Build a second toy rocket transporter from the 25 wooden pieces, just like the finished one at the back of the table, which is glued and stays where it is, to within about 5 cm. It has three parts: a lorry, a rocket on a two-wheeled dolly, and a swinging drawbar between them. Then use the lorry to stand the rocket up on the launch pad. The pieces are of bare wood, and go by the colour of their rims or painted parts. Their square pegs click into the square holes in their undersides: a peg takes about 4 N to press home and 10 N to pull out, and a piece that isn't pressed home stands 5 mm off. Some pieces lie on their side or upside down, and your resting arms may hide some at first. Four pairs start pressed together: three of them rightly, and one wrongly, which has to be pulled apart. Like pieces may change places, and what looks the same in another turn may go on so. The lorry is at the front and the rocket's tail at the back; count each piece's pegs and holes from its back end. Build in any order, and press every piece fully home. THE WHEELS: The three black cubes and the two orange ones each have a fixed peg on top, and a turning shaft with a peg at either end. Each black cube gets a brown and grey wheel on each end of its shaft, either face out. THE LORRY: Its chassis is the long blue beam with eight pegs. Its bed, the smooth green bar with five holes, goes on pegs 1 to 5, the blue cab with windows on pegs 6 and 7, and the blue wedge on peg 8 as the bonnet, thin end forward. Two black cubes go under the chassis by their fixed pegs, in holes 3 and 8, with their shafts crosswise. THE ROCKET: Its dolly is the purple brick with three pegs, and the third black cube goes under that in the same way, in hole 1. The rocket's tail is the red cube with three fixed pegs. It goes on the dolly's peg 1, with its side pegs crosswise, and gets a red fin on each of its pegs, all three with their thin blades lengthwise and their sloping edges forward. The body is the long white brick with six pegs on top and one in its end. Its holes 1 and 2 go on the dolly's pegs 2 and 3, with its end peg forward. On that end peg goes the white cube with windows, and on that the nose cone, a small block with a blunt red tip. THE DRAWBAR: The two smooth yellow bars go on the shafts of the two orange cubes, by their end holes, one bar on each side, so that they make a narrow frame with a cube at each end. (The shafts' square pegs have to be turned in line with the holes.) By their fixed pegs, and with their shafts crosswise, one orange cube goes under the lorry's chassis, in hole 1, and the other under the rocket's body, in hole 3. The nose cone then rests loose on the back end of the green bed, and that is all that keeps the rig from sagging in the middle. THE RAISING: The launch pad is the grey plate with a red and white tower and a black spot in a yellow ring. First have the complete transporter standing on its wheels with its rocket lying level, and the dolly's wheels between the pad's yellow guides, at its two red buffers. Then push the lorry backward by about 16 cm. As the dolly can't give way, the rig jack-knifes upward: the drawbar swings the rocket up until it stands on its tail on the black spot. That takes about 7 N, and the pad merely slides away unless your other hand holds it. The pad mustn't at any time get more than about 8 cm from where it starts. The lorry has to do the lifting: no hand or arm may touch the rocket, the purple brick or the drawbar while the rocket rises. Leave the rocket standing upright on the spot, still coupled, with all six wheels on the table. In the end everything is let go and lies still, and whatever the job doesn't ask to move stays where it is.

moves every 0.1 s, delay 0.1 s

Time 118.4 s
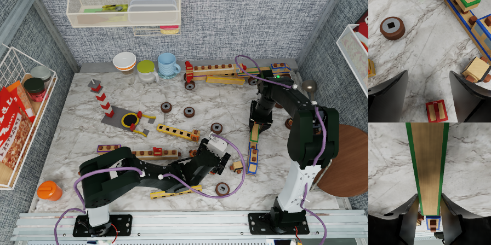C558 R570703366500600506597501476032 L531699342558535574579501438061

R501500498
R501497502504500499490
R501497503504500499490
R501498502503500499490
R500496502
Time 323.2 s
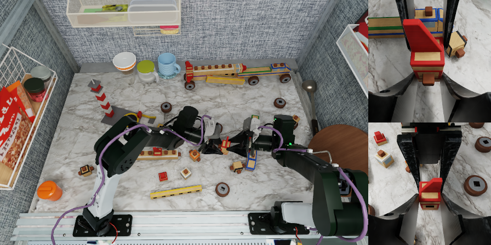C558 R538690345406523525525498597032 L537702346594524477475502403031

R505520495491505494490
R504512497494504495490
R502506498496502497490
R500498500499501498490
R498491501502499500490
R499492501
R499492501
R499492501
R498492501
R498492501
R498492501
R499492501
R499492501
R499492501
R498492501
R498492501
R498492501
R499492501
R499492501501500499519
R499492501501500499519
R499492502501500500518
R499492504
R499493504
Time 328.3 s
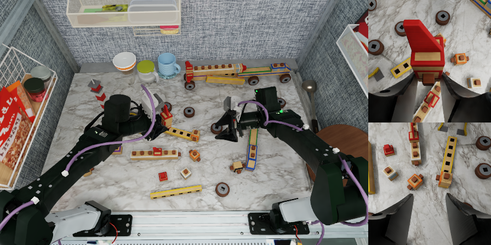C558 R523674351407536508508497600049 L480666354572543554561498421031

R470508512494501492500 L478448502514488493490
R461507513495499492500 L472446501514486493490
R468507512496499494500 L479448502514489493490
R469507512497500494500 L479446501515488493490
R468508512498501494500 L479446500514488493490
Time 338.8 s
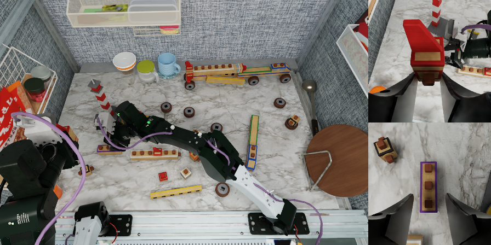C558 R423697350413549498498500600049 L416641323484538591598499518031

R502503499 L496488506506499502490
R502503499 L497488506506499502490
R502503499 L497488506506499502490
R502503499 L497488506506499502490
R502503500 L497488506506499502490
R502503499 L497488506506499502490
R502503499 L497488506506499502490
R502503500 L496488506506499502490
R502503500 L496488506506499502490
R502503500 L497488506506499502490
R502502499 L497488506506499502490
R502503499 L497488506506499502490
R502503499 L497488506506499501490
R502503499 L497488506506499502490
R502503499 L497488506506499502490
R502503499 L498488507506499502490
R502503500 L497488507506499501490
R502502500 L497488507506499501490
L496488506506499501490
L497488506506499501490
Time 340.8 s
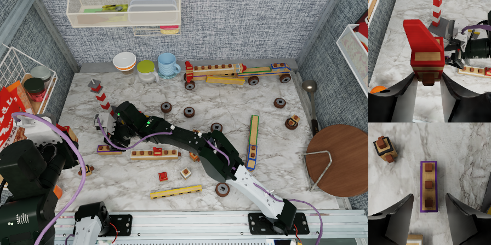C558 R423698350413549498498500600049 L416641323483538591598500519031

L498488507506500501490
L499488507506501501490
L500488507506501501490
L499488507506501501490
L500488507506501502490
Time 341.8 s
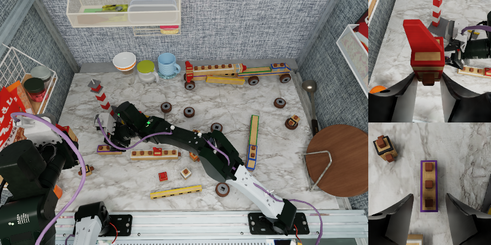C558 R423698350413549498498500600049 L416641323483538591598499518031

L497488506506499501490
L497488506506499501490
R497507499 L497488506506499501490
R494513498 L497488507506499501490
R493515499 L497488506506499501490
R491519499 L497488506506499501490
R489519499 L497488506506499501490
R488513499 L497488507506499501490
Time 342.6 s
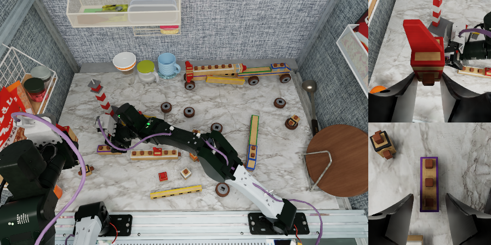C558 R424702350414551497498501600049 L416641323483538591598499519031

R486505500501499503500 L498488507506499501490
R485499501502499504500 L498488507506500501490
R484497501503499505500 L498489506505500501490
R486501500502499503500 L498489506505500501490
R488503499502499503500 L499489506505500502490
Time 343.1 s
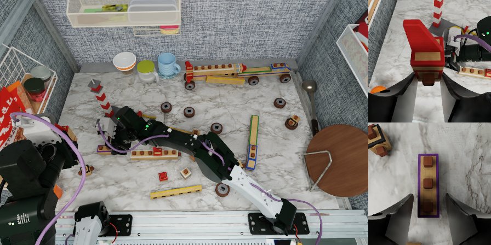C558 R422707350414552497498502600049 L416641323482537591598499520031

R489501498502500503500 L500489506505501502490
R492500497 L500489506505501502490
R492498498 L498489506505500501490
R493499498 L498489506505500501490
R493499499 L498489506505500501490
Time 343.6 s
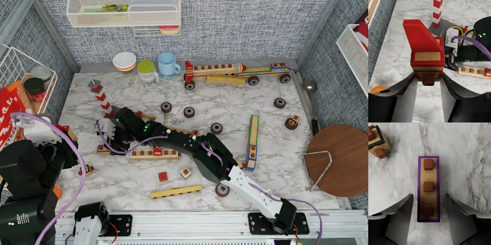C558 R421707350414551497497501600049 L416641323483537591598499519031

R493499499 L499489506505500501490
R493499499 L500489506505501502490
R493499499 L500489506505501502490
R493499499 L499490506505500502490
R494499499 L499490506505500501490
R495500500 L499489506505500501490
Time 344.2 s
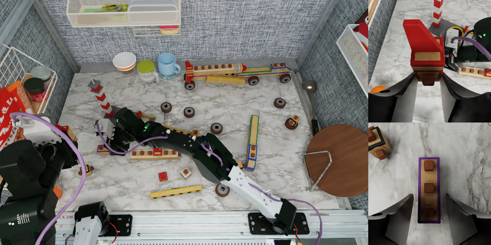C558 R420707350414551497497501600049 L416641323483537591598499519031

R497499501 L498489506505499501490
R498499502 L498490506505500501490
R498499502 L498489506505500501490
R499499502 L498489506505500501490
R499499502 L499489506505500501490
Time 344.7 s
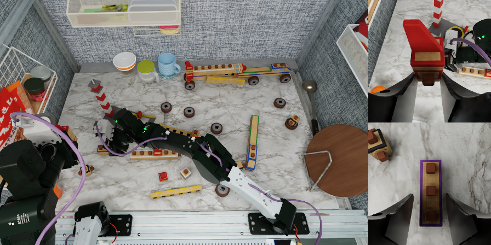C558 R419707349414550497497500600049 L416641323482537591598499520031

R499499502 L500489506505501501490
R499499502 L499489506505501502490
R499499502 L499489506505500502490
R499499502 L500490506505501501490
R499499502 L499489506505500501490
R499499502 L499489506505500501490
R499499502 L499489506505500502490
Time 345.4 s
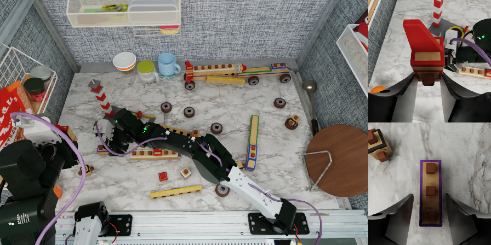C558 R419707349413550497497500600049 L416641323483537591598499519031

R499499502 L499489506505500502490
R499498502 L498489506505500501490
R499497502 L497489506505499501490
R499497502 L497489506505499501490
R499498501500500501460 L499490506505500501490
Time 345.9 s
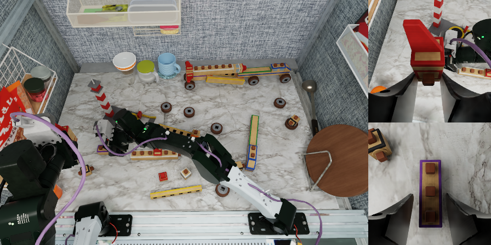C558 R419708349413550498497500600049 L416641323482537591598499519031

R500498501500500500460 L499489506505500501490
R500499501500500500462 L499489506505500501490
R501499501500500500469 L498489506505500501490
R501499501500500500469 L499489506505500501490
R501499500500500500469 L499489506505500501490
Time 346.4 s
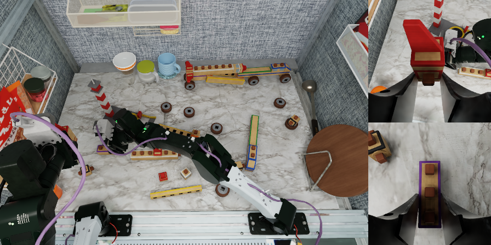C558 R419707349413549498497500600032 L416641323482537591598499520031

R504486501 L499489506505501501490
R506473502500501500490 L499489506505500501490
R519470508500506499490 L500489506505501501490
R533467514499511499490 L500489506505501502490
R544467518500515500490 L499489506505500502490
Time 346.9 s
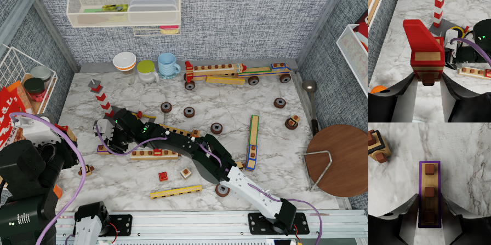C558 R420707349414550499499500600032 L415641323482537591598499520031

R547466522500517501490 L499489506505500502490
R532467524503514504490 L499489506505501501490
R526467524504512506490 L498490506505500501490
R523468519504510506490 L498489506505500501490
R524472514503509505490 L500489506505501502490
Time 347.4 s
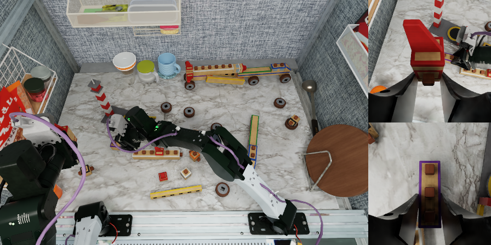C558 R433705353416554510513502599032 L415641323482537591598499520031

R523474514503509504490 L500490506505501502490
R520476514503508504490 L500490506505501502490
R518479513503507504490 L499490506505500502490
R514479510503505504490 L499489506505500502490
R509479509503503504490 L499489506505500502490
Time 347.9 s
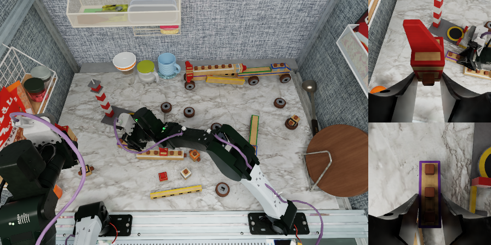C558 R439706355417554516521502598032 L416641323483537591598499519031

R506479508503502505490 L498490506505499501490
R506482507503502504490 L497489506505499501490
R506485507503502504490 L497489506505499501490
R506486507503502504490 L498490506505499501490
R506485506503502503490 L498490506505499501490
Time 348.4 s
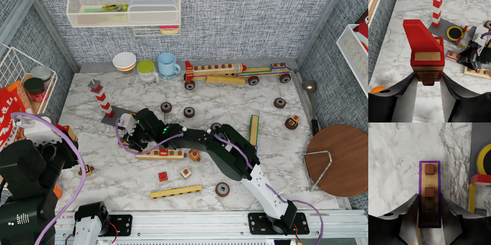C558 R440707356417553518522502598032 L416641323483537591598499519031

R506485506502502503490 L498489506505500501490
R507485506502502502490 L497489506505499501490
R507485505502502502490 L498489506505500501490
R507485505502501502490 L499489506505500501490
R507485505502501502490 L499489506505500501490
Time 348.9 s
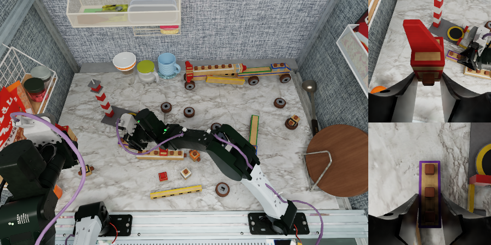C558 R440707356417552519522501597032 L416641323482537591598499519031

R507485505501501502490 L499489506505500501490
R506485505502501503490 L499489506505500501490
R506485505502501503490 L498489506505500501490
R507485505501501502490 L498490505505500501490
R507485504 L499492505504500501490
R507485505 L500492505504501501490
R507485505 L501493504503501501490
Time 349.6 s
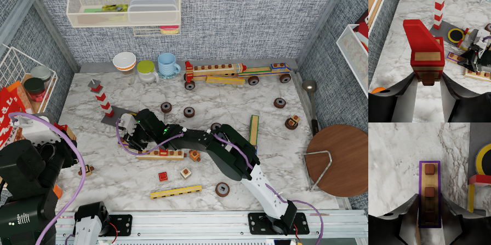C558 R440707356417552519522501597032 L415640323482536591598499520031

R507485505 L500493504503501501490
R507485505 L500493504503501501490
R507485505 L500493504503500501490
R506485504 L500493504503501501490
R504485502 L500493504503501501490
R501487500 L499493504503500501490
R500491497 L499493504503500501490
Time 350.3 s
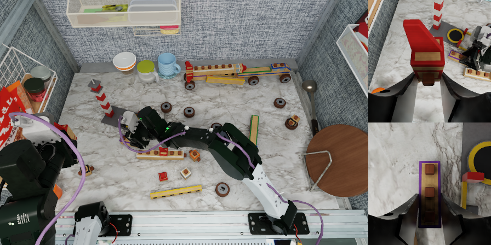C558 R441705358417551520524501597032 L416640323482536592598499520031

R500495496 L500493504503500501490
R500496497 L499493504503500501490
R499496497 L500493504503500501490
R499496497 L498493504503500501490
R499496497 L499493504503500501490
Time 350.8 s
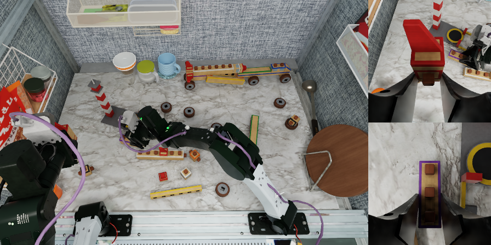C558 R441704358416551521524501597032 L416640324483536592598499519031

R499496497 L498493504503500501490
R499496497 L499493504503500501490
R499496497 L499493504503500501490
R499497497 L499493504503500501490
R500498497 L499493504503500501490
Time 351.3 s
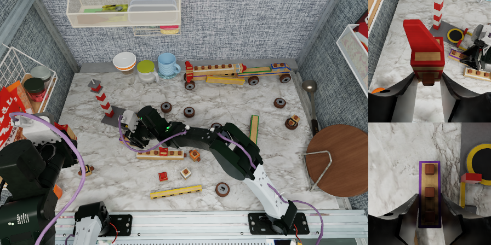C558 R441704358416550521524500597032 L416640323482536592598499519031

L499493504503500501490
R501502498 L499494504503500501490
R500502499 L499494503
R500502499 L499495503
R500502499 L499495503
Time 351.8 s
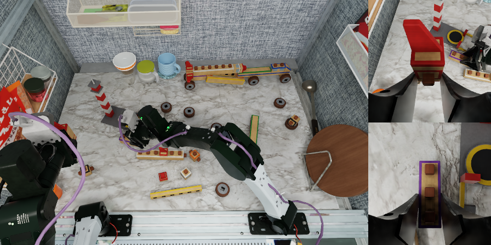C558 R442703358416550521524500597032 L416639324482535592598499519031

R499502499 L500496503
R499502499 L500496503
R499502499 L499496503
L499496503
L499496502
L499496502
R499505500 L499496502
R498508500 L499496502
R498509501 L499496502
R497512501 L499496502
R497515501 L499496502
R497515501 L499496502
R497517502 L499496502
R498519502 L499496502
R498519501 L499496502
R498519501 L499496502
R498520500 L499496502
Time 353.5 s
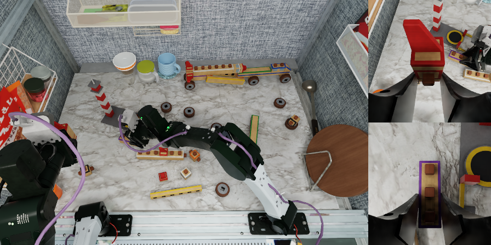C558 R441702358415549521524500597032 L416639324482535592598499519031

R499521501 L499497502
R499521501 L499497502
R499521500 L499497502
R499521500 L500497502
R499521500 L499497502
R499521500 L499497502
R499521500 L499497502
R500521500 L499497502
R501518499 L499497502
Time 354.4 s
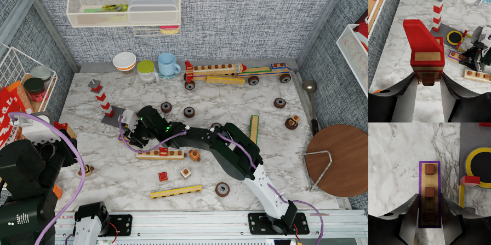C558 R441704358415549521524500597032 L416639324482534592598499519031

R501510499 L499497502
R500502500 L499497502
L499497502
L499497502
R500501500501500500514 L499497502
R500501500501500500512 L499497502
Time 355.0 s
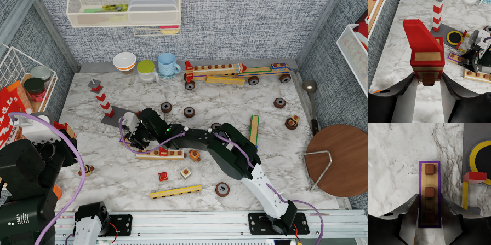C558 R441707358416550520524501597032 L416639324482534592598499519031

R500501500501500500512 L499498501
R501502500 L499498501
R501504499 L499498501
R502504499 L499498501
R502504499 L499498501
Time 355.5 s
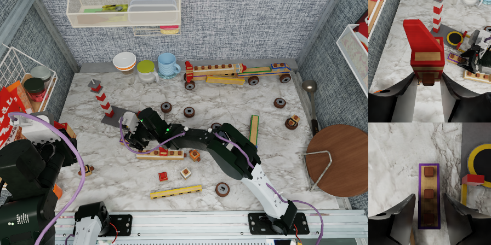C558 R440706358415549521524500597043 L416638324482534592598499519031

R508491497 L500502511494502500490
R514477495 L500506520487503499490
R514477495 L500505519487503499490
R519463495500498500500 L502508520484504499490
R521452495501496502500 L504511514483505500490
R523451496501495503500 L505507510484505500490
R522457501503491506500 L504511514480506501490
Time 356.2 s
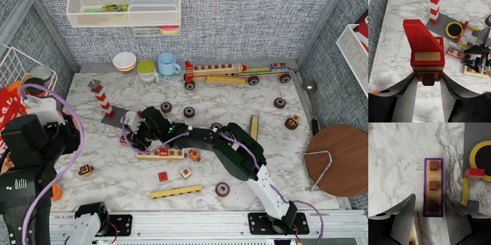C558 R444702356415549519522502597043 L416642333487549586599499516031

R519469503504488509500 L504518516476506501490
R518484502505485510500 L505524517473507501490
R516490501506483511500 L506527517471508502490
R513486501509482513500 L507528514471508502490
R510480501511482515500 L508526512472508503490
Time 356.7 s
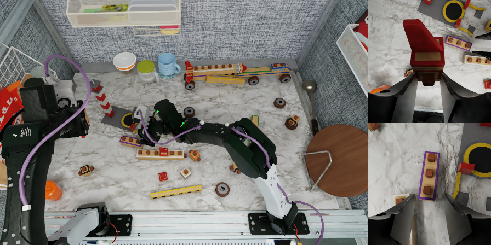C558 R452698357409540507509503600043 L418651345494575565600502507031

R510481500511483515500 L508527509472509503490
R510483499511484514500 L508527506473509503490
R510485498510485512500 L508528505472509503490
R510488498510486511500 L509530504471509503490
R509492498509488509500 L510532502470510503490
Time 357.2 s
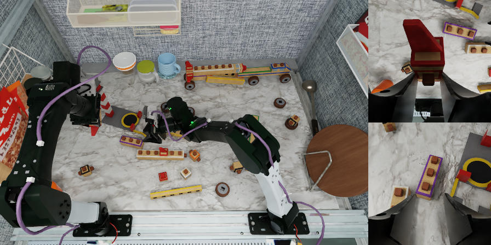C558 R455695358404527495494495600043 L421663353498591541600503498031

R509497498507489507500 L511533499470510503490
R507506499505492505500 L510533495470510504490
R506515499504494503500 L510532493469510504490
R505518499502497500500 L510531491469510504490
R505516499 L508528488471510504490
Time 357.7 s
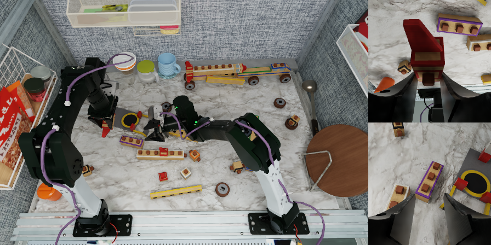C558 R457693358403518487485487598043 L426678360498599510599503487031

R504509500 L506520484475508504490
R504505501 L504513481480507503490
R504505501 L503507482484506503490
R504506501 L502505483486505502490
R504506501 L502504484487505502490
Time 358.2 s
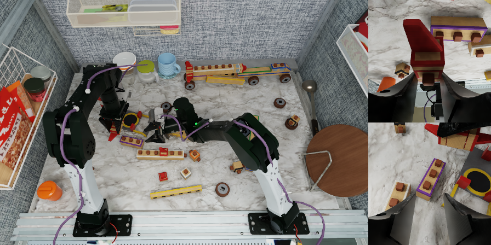C558 R457695357403518487484486598043 L429689361496600491598502480031

R504506501 L501501484488504502490
R504506501 L500500484490503502490
R504506501 L500499484491503502490
R504506501 L501500484492503501490
R504506501 L501502484492503501490
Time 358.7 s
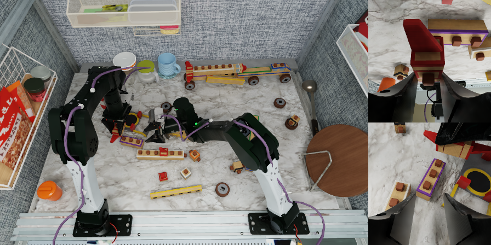C558 R457695357403518487484486598043 L430692361495599487598502479031

R504506501 L502505484492502501490
R504506500 L501504482491502501490
R503506500 L500502482491502501490
R502505499 L499500482491502502490
R501504498 L499500482491502501490
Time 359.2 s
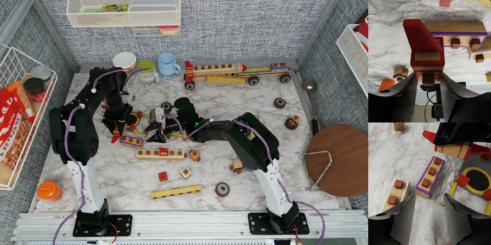C558 R458695358403519487484485597043 L431694361495599487598502478031

R501504498 L499500482491502501490
R501504499 L499500482491502502490
R501503499 L499499481490502501490
R500503499 L499499481490502501490
R501503499 L499499481490502502490
R500503499 L499499481490502501490
R500503499 L499499482490502501490
R501503499 L499499482491502501490
R501503499 L499499482491502501490
R500503499 L499499482491502501490
R500503499 L498499481490502502490
R500503499 L499501480489502502490
R500503499 L500505479488501502490
R501503499 L501507479487501502490
R500502499 L500506479488501502490
L499502480489501502490
L498499481490501501490
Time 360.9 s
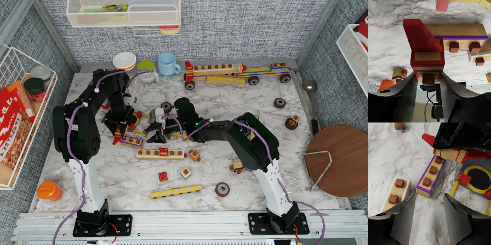C558 R458696358403519487484486598043 L432696360495599484597502477031

L498497483491501501490
L498497483491501501490
L498497483491500501490
L498497483491500501490
L498497483491500501490
L498497483491500501490
L498497483491500501490
L498497484492500501490
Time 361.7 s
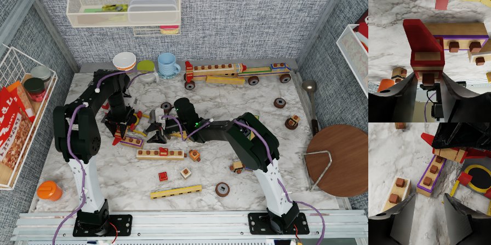C558 R458696357403520486484486598043 L431697359495598482597501477031

L499496487494501501490
L499496491496500501490
L499497493
L500498494
L500498495
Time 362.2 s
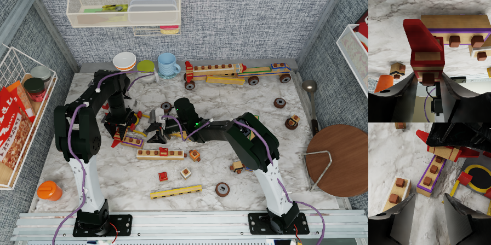C558 R458696357403520486484486598043 L431696357494597478597501477031

L500498495
L500498495
L500498495
L500498495
L500498495
L500498495
L500498496
L499499497
L499499498
hold
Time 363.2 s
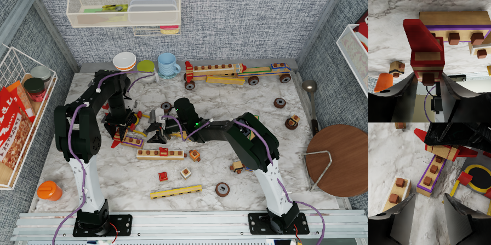C558 R458696358403520486484486598043 L431696356494597476597501476031

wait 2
L500501500501501500490
L502503501
L502505501
L503506504
L502506505503500500490
L501507506504500499490
L501506506504500499490
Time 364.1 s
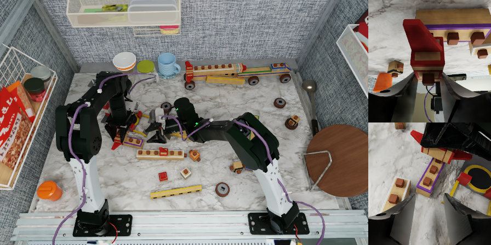C558 R458696358403520486484486598043 L432698354493597475597500476031

L501504506504500499490
L501501508504500499490
L501500508504500499490
L501500506504500499490
L501500506503500500490
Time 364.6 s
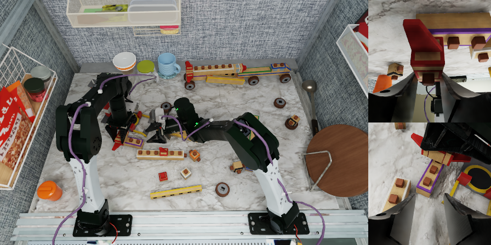C558 R458696358403520486484486598043 L432699354493597475597500476031

L501499505503500500490
L501499505
L501499505
L501499505
L501499505
L501499505
L500499504
L500499504
L500498503
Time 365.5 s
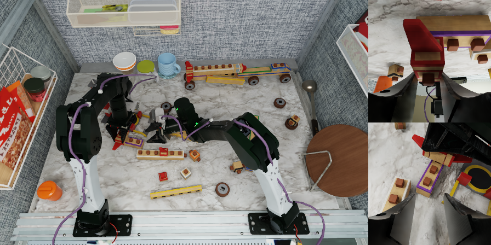C558 R458696358403520486484486598043 L432699355493597477597501475031

L500498502
L500498502
L500498502
L500498502
L500498502
L500498502
L500498502
L500498502
L500498502
L500498502
L500498502
L500498502
L500498501
L500498501
L500498501
L500498501
L500498501
L500498501
L500498501
L500498501
L500497502
L500497502
L500497501
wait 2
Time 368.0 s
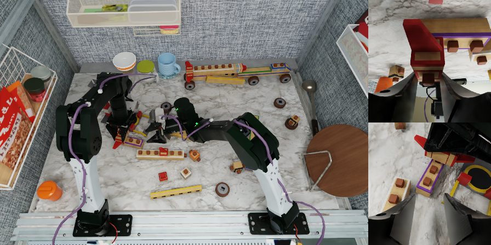C558 R458696358403520486484486598043 L432699356493597478597501476031

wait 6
L500499498
L500499498
hold
L500500498
L500501498
L500501498
L500501498
L500501498
L500501498
L500501498
L500501498
hold
L500501498
hold
L500501498
L500502498
L500502498
L500502498
L500502498
L500502498
L500502498
L500501499
hold
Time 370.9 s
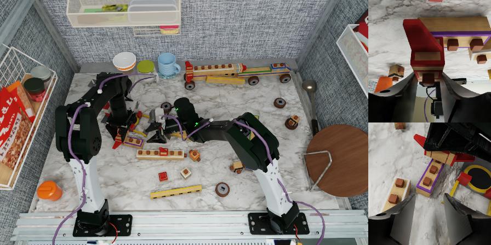C558 R458696358403520487484486598043 L432698356493597478597501476031

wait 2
L500505499498499500490
L500510498496499500490
L500511498496499500490
L500513497495500500490
L500518500496500500490
L501522502497500500490
L501526504
L502528507500500499490
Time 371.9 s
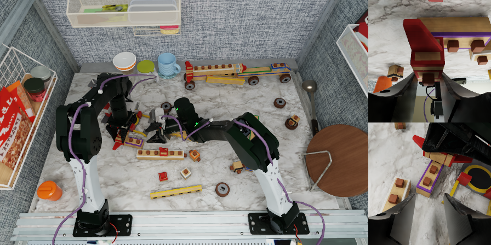C558 R458696358403520487484486598043 L432699355493597477597501476031

L502531509
L502535510501500498490
L502534510
L502534510
L502533511
